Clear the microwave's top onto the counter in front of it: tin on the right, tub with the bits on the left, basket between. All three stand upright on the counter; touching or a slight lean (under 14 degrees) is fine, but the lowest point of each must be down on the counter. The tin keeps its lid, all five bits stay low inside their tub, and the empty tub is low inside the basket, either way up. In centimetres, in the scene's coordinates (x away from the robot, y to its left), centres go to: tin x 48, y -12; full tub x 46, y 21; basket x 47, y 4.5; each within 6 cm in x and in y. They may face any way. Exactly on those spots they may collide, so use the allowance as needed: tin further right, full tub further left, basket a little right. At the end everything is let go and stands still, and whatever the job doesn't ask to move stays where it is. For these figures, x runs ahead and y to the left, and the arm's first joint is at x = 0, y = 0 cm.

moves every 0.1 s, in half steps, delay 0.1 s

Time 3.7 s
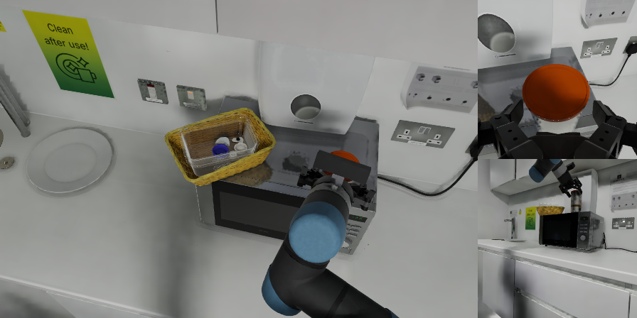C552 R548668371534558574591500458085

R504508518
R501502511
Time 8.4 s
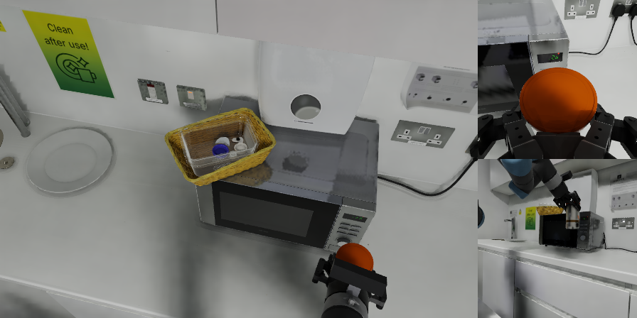C552 R556701334532557576592499461068

R498694486
R496656492
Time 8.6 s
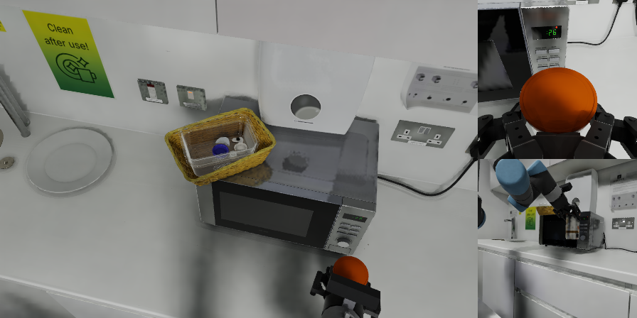C552 R556714333532557576592499461068

R495622493
R495580496
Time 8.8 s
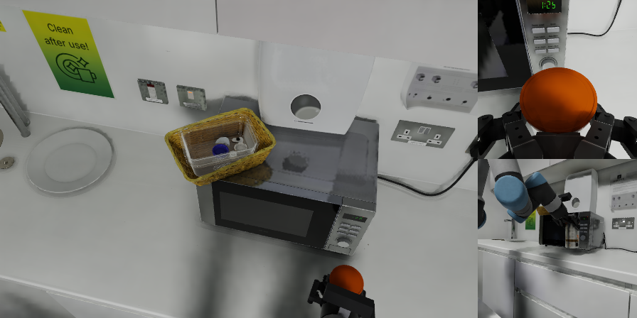C552 R556724333532557576592499461068

R495550496
R497528498
